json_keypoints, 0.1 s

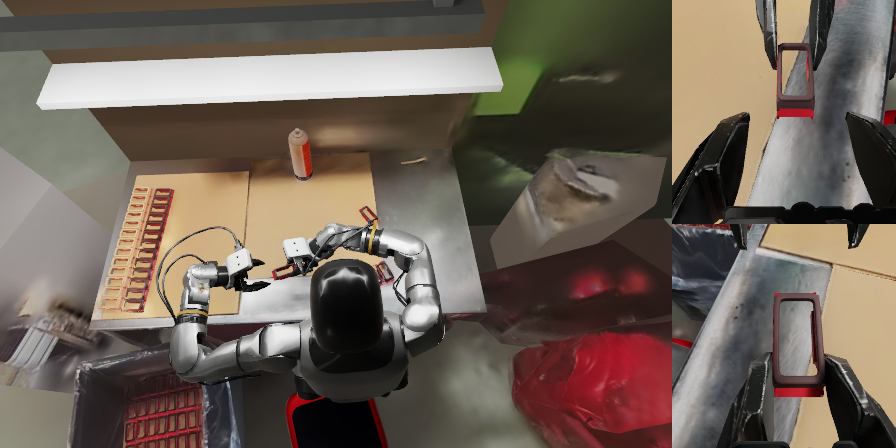R 232 134 91, -19 70 -69, 97 25 -2, 27. L 215 203 118, 21 -78 -59, -96 -26 1, 54. Camera -150 31 1068, 46 -2 -89, -8 -100 -1
{"right": {"points": [255.7, 50.0, 173.4, 209.5, 127.7, 90.9, 255.3, 139.7, 90.2]}, "left": {"points": [190.3, 296.8, 188.5, 179.1, 193.1, 118.5, 250.7, 212.6, 117.5]}}

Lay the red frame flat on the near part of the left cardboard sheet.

{"right": {"points": [257.0, 49.9, 175.9, 224.5, 131.9, 94.0, 243.9, 136.9, 93.7]}, "left": {"points": [191.3, 298.0, 191.3, 181.2, 194.2, 121.3, 252.6, 213.8, 121.1]}}
